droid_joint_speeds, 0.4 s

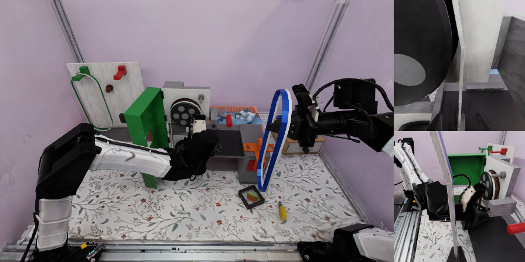R joints 15 60 60 -29 -65 -26, 215 -190 336, 17 96 -20, 98 -17 1, 2. L joints -63 117 78 15 -59 -19, 355 -3 187, 98 -7 -19, -8 -100 -1, 36. Camera -174 6 647, 77 1 -64, 0 -100 -1

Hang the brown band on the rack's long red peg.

[0.00, 0.00, 0.00, 0.00, 0.00, 0.00, 1.00, 0.02, 0.04, 0.04, 0.01, 0.01, 0.01, 0.63]
